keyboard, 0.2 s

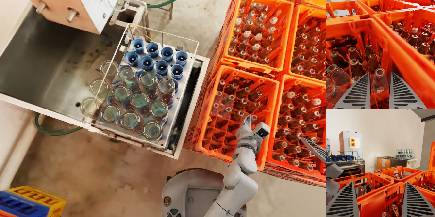R 579 693 83, -53 7 85, 85 0 53, 119. L 424 858 151, 49 64 58, 76 0 -65, 49. Base. Camera 1639, -1 97 24, 100 1 0

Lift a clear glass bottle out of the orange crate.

L> d1 f2 w1 z2
